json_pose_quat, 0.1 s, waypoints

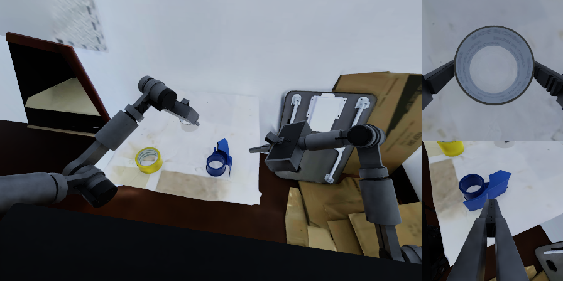R 553 -75 133, 28 66 -70, 92 -38 0, 0. L 711 184 82, 44 -21 -87, -42 -91 1, 80. Base. Head 8 52. Camera 141 10 693, 61 9 -79, 14 -99 0
{"right": {"position": [0.553, -0.075, 0.133], "rotation": [0.216, -0.766, -0.511, -0.324], "gripper": 0.000}, "left": {"position": [0.711, 0.184, 0.082], "rotation": [0.058, 0.945, -0.206, 0.248], "gripper": 0.080}, "base": [0.000, 0.000, 0.000], "head": [0.141, 0.906]}

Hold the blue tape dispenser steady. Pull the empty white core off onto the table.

{"right": {"rotation": [0.217, -0.769, -0.508, -0.320]}, "left": {"position": [0.710, 0.185, 0.044], "rotation": [0.059, 0.946, -0.204, 0.245], "gripper": 0.065}, "head": [0.141, 0.901]}
